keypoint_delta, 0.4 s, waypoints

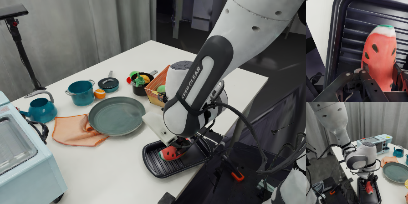R 78 605 495, -1 100 -2, -55 1 84, 39. Camera 642, 0 61 79, 100 0 0

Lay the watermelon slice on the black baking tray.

R502502499477500533519499469
